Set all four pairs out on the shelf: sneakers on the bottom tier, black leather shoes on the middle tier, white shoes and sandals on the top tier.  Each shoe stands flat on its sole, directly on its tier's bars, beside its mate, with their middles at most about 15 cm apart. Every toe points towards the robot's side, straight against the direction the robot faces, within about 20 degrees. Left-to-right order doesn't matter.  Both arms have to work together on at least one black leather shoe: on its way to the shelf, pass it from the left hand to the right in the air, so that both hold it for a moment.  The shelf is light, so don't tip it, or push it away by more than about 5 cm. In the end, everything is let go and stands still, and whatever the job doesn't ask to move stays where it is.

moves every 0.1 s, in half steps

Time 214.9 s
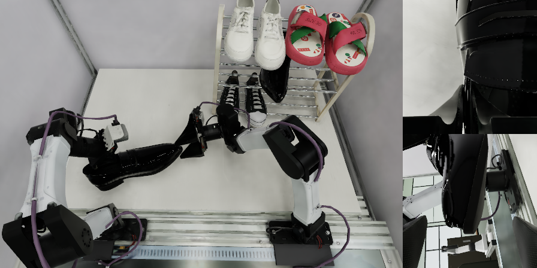C560 R478679339402511483512599498085 L429677333552581528544503410004

R447478485505512504500
R444480491503512505500
R450482500503510505500
R454484506503510505500
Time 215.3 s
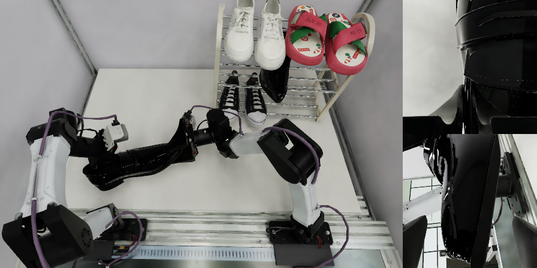C560 R470678335402511483512599499085 L429677333552581528544503410004

R470490513502510503460
R484494515499510503460
R492492517499510503460
R497492517499508503460
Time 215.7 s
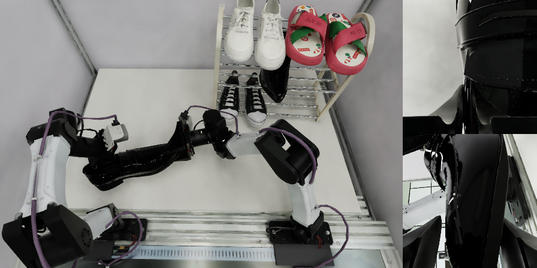C560 R468678334402511484511599500055 L429677333552581528544504410004

R495492515499508503460
R495492515499508503460
R495492515501508504490
R495492515499508503490
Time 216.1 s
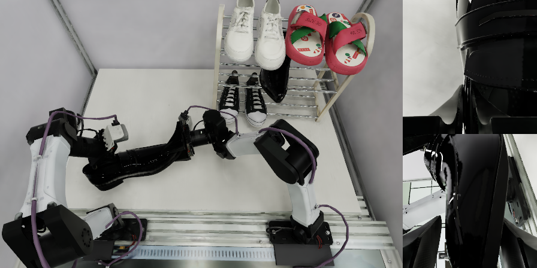C560 R467678335402511484511599500055 L429677333552581529544504410004

R497492514499508503490 L502500499500500500532
R498490511499506503490 L502500499500500500532
R498490508 L502500499500500500526
R501484497505498504490
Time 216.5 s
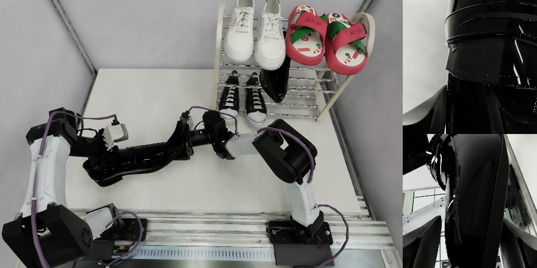C560 R467679337401512489512599497055 L429677333552580529544504410035

R503482493506496506490 L498502497
R503482493506496506490 L498502497
R503482493506496506490 L498502497
R501484494506496506490 L497492495498500504500
R501484494506496506490 L494480494496500508500
R501486494505496504490 L488460493492500513500
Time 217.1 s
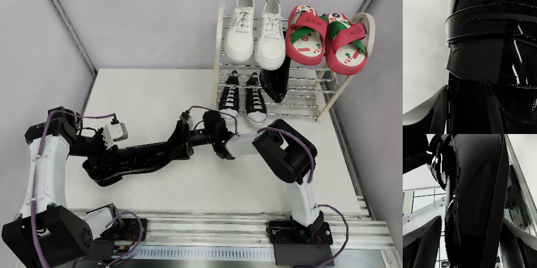C560 R467679337401511489512599497055 L429676333552580529544505410035

R501488494 L485450491489500519500
R502490496 L470442491489496524500
R501490494 L459444489489492527500
R513488491503500501490 L443450490495488525500
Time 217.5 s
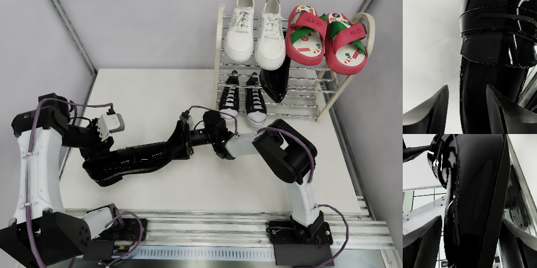C560 R467678337401511489511599498054 L427663334545584531544510411035

R524488486504504499490 L433456493501486523500
R546486479505514497490 L436472494503486519500
R562488474506520494490 L443482497505490518500
R577488478506532491490 L460494498503498515500
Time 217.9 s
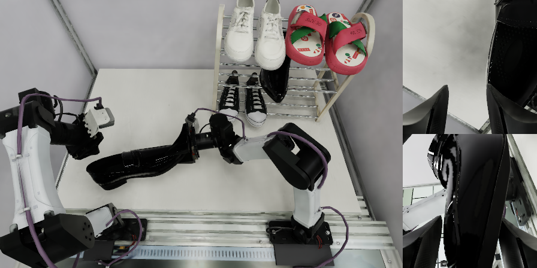C560 R471676332401512490512599498054 L420657334538585537550515415035

R582486487508540490490 L473500499500500512500
R562496500506536491490 L480502499499502510500
R563500504505542489490 L483504499499502510500
R568506505502548489490 L483504499499502510500
